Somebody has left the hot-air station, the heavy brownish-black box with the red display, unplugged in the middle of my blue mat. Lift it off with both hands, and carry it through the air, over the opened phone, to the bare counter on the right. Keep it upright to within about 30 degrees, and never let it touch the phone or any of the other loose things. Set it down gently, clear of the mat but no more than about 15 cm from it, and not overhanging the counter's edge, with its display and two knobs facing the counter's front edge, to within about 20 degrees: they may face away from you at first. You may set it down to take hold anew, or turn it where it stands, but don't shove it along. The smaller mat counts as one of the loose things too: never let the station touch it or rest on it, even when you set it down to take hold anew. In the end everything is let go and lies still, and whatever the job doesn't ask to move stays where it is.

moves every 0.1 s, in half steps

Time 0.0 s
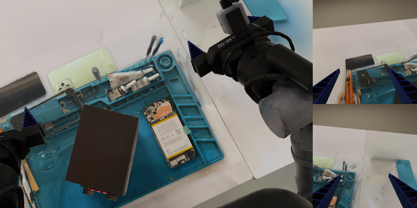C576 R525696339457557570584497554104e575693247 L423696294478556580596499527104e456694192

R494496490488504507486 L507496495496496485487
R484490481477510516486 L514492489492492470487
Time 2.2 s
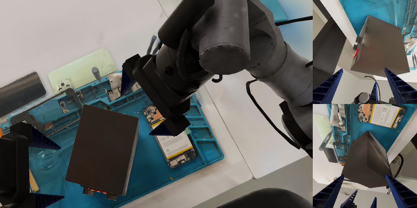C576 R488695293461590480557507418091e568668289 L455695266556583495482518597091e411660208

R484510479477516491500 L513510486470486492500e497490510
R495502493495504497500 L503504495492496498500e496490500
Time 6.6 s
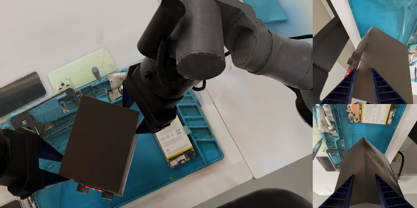C576 R486701291467592478552498414046e571659296 L457700267555583488478528594036e406647211

R470474479496496513490 L521480517506500492500
R470474479496496513490 L521480517506500492500
R470474479496496513490 L521480517506500492500
R470474479497496512490 L521482517506500492500
R470474479497496512490 L521482517506500492500
R470474479497496512490 L521480517505500494500
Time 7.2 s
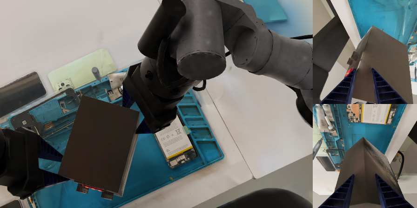C576 R486701291467592478551498414046e571659296 L456700267555583488478528594036e406647211

R470474479497496512490 L521480517505500494500
R470474479497494512490 L521482517506500492500
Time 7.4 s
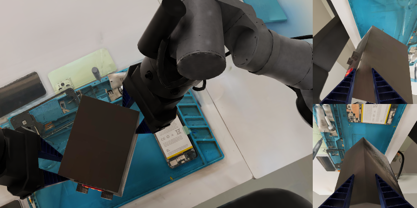C576 R486701291467592478551498414046e571659296 L456700267555583488478528593036e406647212

R470474479497494512490 L522482515506500492500
R470474479497496512490 L522482515506500492500
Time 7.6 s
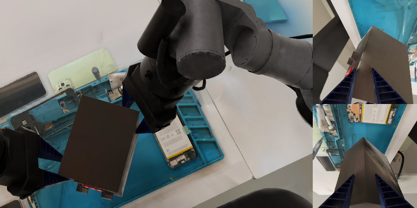C576 R486701291467592478552498414046e571659296 L456700267555583488478528593036e406647212

R470476479497496512490 L522482515506500492500
R470476479497496512490 L521482517506500492500
R489474490497490512490 L542482523506496492504
R506474501497486510490 L563480530506490492500
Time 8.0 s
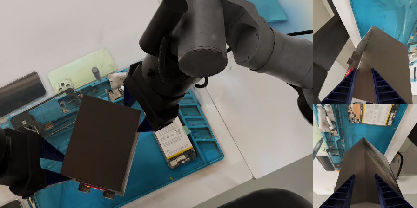C576 R488700293468592478554499416045e573658296 L459699268555583489476529593035e406647212

R523476511498484508490 L584482538508488493500
R529480514498482508490e532472511 L589482536508486493500
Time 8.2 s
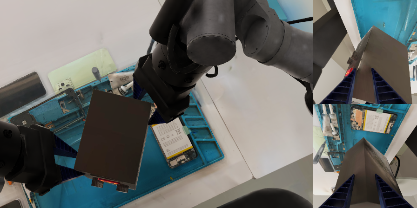C576 R493700296470592477558499419045e576656297 L465699270556583492471529591035e407648213

R516480508496484509490e527470513 L576482532508490493500
R515480510497484507490 L572480535509490495500
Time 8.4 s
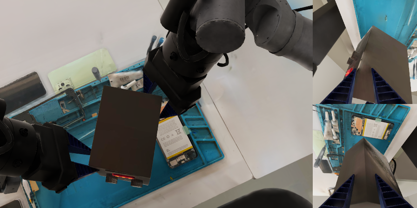C576 R497700299471593475562499422045e579653298 L471699272556583495467528590035e408650214

R523480513498482508490 L581480539507486495500
R530480517497482505490 L589480541508486493500
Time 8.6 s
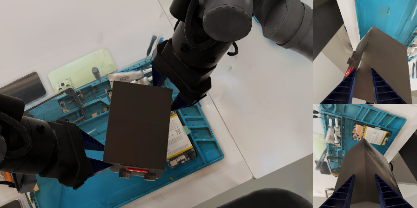C576 R503700302473593475566499425045e581651298 L478699274556583498462528588034e409651216

R529480514497482507490 L587480540508486493500
R531480515497482507490e524464509 L588478542510486494500
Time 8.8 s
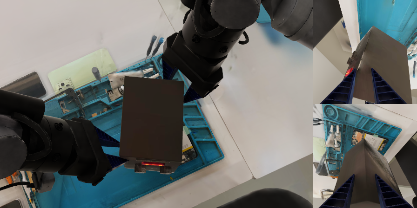C576 R508700306475593474570499429045e584649299 L485699276556583501457528586034e411652219

R530480517497482507504e524460509 L586478543510486494500
R528484516497482505500 L584478542510486494500
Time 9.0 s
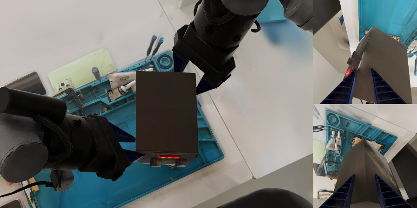C576 R514700310477594473574499433045e586645299 L492699279556583504452528583034e414653222

R529484514497482505490 L584478542509486495500
R532484513497482505490 L584476542509486495500
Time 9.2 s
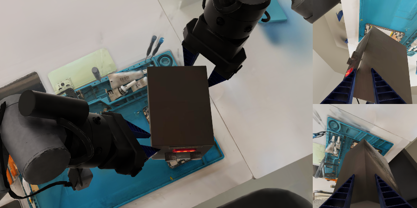C576 R519700313480594473578499437045e588643300 L499699281555583507448528581034e417654226

R532484513497482505504e513468506 L583476544510486494500
R532484513497482505500e513462506 L583476544510486494500e548520543
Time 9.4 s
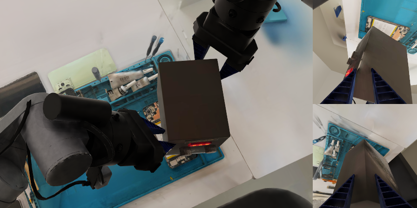C576 R525700317481594473581499441044e590641300 L506699284555583510444527578034e420656230

R532486513498482504490 L582476546510486494500e553520543
R531486510496482503504 L580476545509486495500
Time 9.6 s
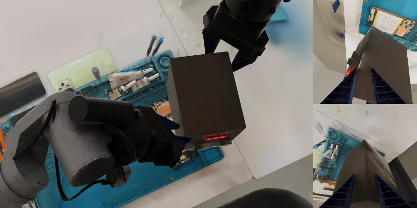C576 R530700320484595473584499446044e591638300 L514699286554583513440527575034e425658234

R532486513496482505500 L579476547509486495500
R532488516496484505500 L577478548509484495500
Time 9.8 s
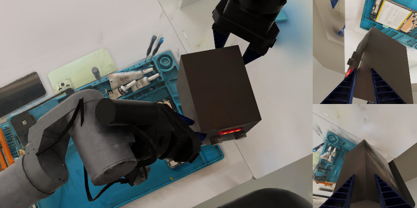C576 R536700323485595472587499450044e591637300 L521699288553583515436527572034e431659238

R532490516498484504500e503470504 L577480548509484495500
R535490515498482504500e503466504 L577480548509484495500
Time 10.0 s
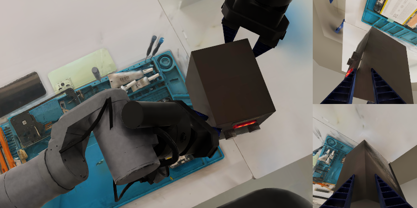C576 R541700327487595473589499455044e591634301 L528699291552583518432527569033e436659242

R527490509496484503500 L562480543510488494500e552510525
R521500503496488503500 L553490541509490495500e547512518
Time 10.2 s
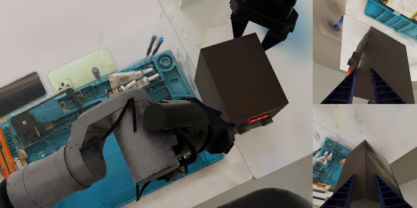C576 R545700329488596473591500459043e591632301 L534700293552583521430527567033e441661244

R518508500496488503500 L548496543507488495500
R512506494495490502500 L536494540508490497500
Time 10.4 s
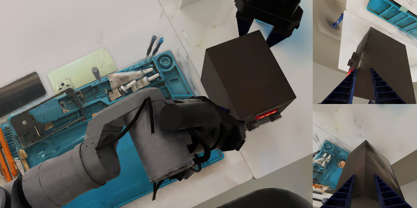C576 R547701331489596474592500461043e591632301 L538702294551583522429527564033e445662245

R505512489495492502500e496488503 L527496537508492497500
R500516487495494502500e497488501 L521500535509494495500
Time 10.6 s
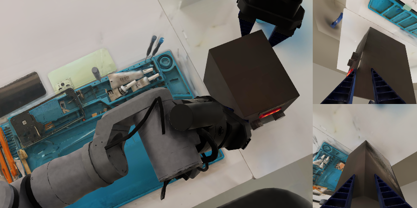C576 R549703332490596475593500463043e591631301 L540703295551583522428527563033e447662246

R500512487495494502500 L517500535509494495500
R494508484492494503500 L513494533509494495500e502486510
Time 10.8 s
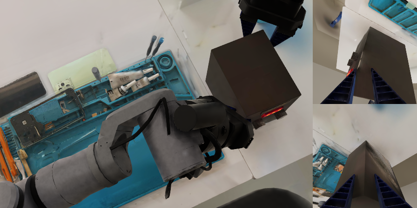C576 R550705333491596475593500463042e591631301 L542705295551583523427527563033e448663246

R492508480491494505500 L509494531508494497500e497482510
R490508480492496503500 L504492529510496498500
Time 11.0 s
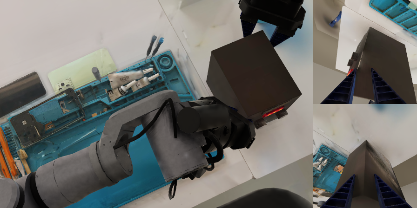C576 R550706333490596474593500464042e591632301 L542707296551583523427527562033e448662246

R490506480494496504500 L503492530509496495500
R490506480494496504500e496494503 L503492530509496495500
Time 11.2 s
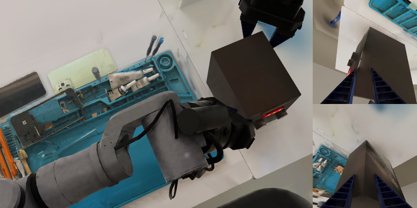C576 R550708333490596475593500464042e591632301 L542708296551583523427527562033e448662246

R488508479492496503500e495492502 L503492530508496497500e497488507
R490504480493496501500 L505488531508496497500e497484510
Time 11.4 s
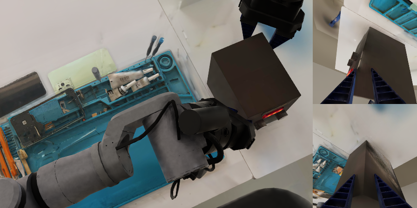C576 R551709333491596475593500464042e591631301 L543709296551583523427528562033e448661246

R488498479492496503500 L500484531510496498500
R486494478494496504500 L500480531511496496500
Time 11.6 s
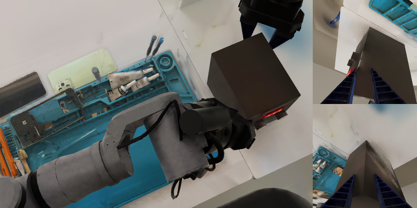C576 R551709333491596475593500464042e591631301 L543710296550583523426527562033e448661247

R486492478492496503500 L500480531511498496500
R486494478492496503500 L500478531509498495500
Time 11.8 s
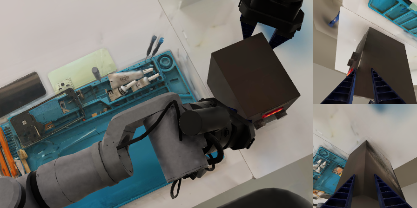C576 R551709333490596475593500464042e591631301 L543710296550583524427527562033e448661247

R487494476492496503500 L501478529508496497500
R487494476492496503500 L501478529508496497500
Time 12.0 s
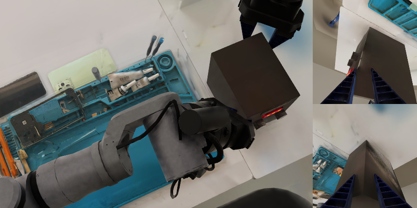C576 R551709333490596475593500464042e591631301 L543710296550583523426527562033e448661247

R487494476492496503500 L501478529509496495500
R487494476492496503500 L501478529509496495500
R487494476492496503500 L501478529509496495500
R487494476492496503500 L501478529508496497500
R487494476492496503500 L501478529508496497500
R487494476492496503500 L501478529508496497500
R487502476492496503500 L502482532509498495500
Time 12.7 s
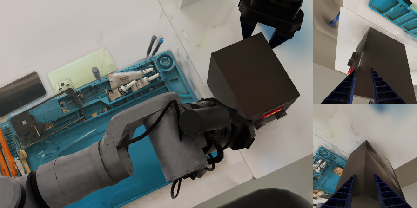C576 R551709333490596475593500464042e591631301 L543710296551583523427527562033e448661247

R490510475492496503500 L501486534509498495500
R490512475492496503500 L502490532509496495500
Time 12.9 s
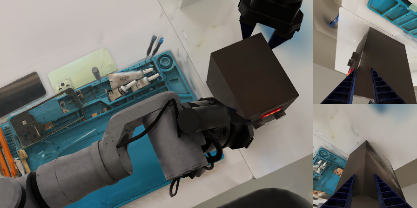C576 R551710334490596475593500464042e591631301 L542711296551583523427527562033e448661246

R490512475492494503500 L504490529509496495500
R489512477492496503500 L502494528510496498500e497490505
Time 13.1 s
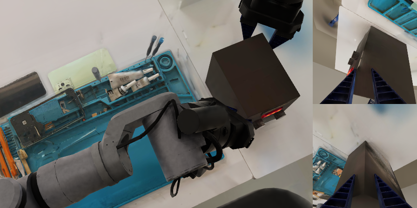C576 R551711334490596475593500464042e591632301 L543711296551583524427528562034e448661246

R487514476490496502500 L500496527508496497500e497488507
R487510481492496503500 L498494523508498497500
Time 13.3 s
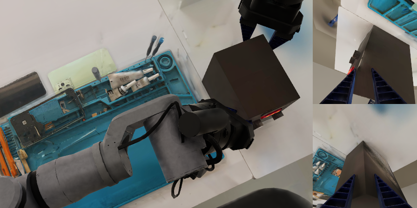C576 R551712334490596475593500464042e590632301 L543712296551582524427528562035e447661247

R491506482492496503500 L496496518507496499500
R495506493492496503514 L497502507507496499508
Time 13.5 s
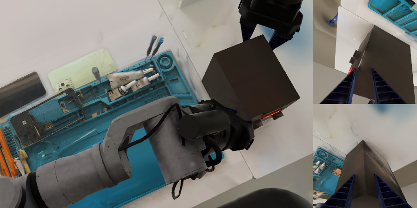C576 R551712334490596473594500465045e589633302 L543713296552582525426527562035e447661246

R499506502493498501500 L497506496507498499500
R505480509497500501540e484484506 L499482493504498500540
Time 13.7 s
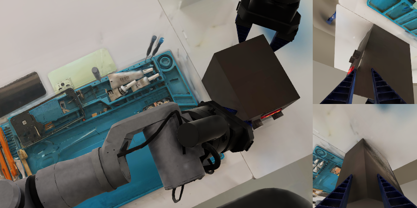C576 R551712333489595471594500466061e586633302 L543713296551581528426526562040e446662246

R510452516500500500534 L500456491500500500540
R509426513501500498523 L504420497503502499540
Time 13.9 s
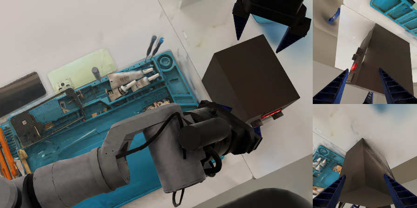C576 R552706335490595471594500466086e586629303 L543707295552581527426526562073e446660247

R502410505500500500506 L500404504502500501524
R526414515 L475408492503500499511
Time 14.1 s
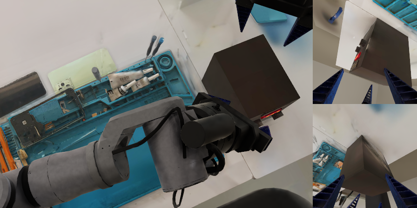C576 R553697335490595470594500466089e586625303 L542698294552581527426526562089e444655248

R552428525 L447422481
R540460519 L460458485
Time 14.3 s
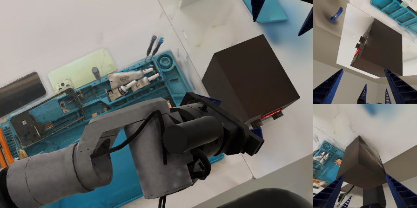C576 R558691338489595471594500466089e586623303 L537692292552581528426526561090e440653248

R510488507 L493484497
hold
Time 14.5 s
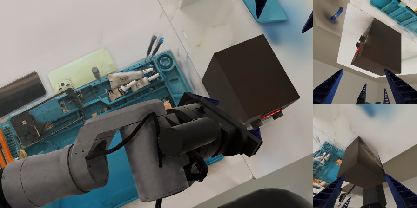C576 R559690338489595471594500466089e586622303 L536691292552581528426526562090e439652247

hold
hold
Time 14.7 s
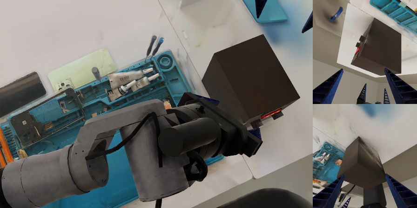C576 R559690338489595471594500466089e586622303 L536691292552581528426526562090e439652247

hold
hold
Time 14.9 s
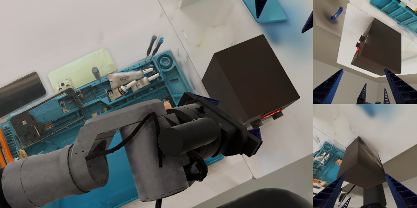C576 R559690338489595471594500466089e586622303 L536691292552581528426526562090e439652247

hold
hold
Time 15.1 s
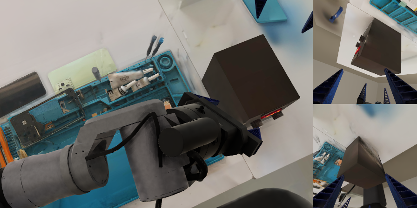C576 R559690338489595471594500466089e586622303 L536691292552581528426526562090e439652248

hold
hold
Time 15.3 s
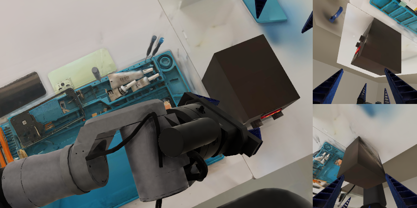C576 R559690338489595471594500466089e586622303 L536691292552581528426526562090e439652248

hold
hold
